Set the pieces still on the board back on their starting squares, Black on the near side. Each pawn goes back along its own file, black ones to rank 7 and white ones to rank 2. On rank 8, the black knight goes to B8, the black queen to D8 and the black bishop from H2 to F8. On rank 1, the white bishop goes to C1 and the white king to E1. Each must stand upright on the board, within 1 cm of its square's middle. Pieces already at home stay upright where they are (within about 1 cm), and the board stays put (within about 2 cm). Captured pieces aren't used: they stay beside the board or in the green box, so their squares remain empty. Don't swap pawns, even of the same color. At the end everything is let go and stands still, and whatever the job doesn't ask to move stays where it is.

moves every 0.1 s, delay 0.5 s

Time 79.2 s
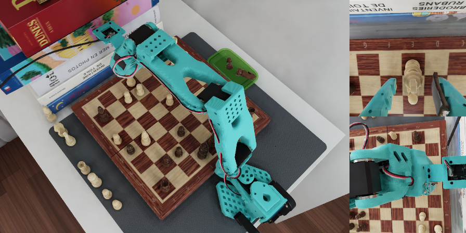C563 R480621338470591529575504566022

R500496500
hold
hold
hold
R496501495500496498500
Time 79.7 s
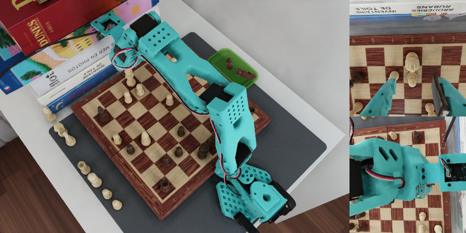C563 R481615337470591529575504566022

R485505482499484494500
R474510466498471488500
R472515456498464485500
R476515457499466487500
R486511470499477490500
R495506488499490495500
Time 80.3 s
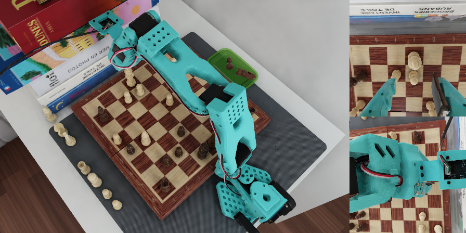C563 R481614336470591529575504566022

R499505498500497498500
R500504500
R500502500
R500502500
R500503500
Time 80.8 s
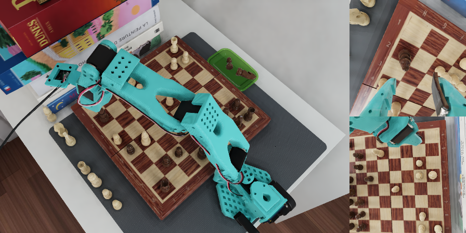C563 R469618318476596513533495594022

R500502500
hold
hold
hold
R500502500
hold
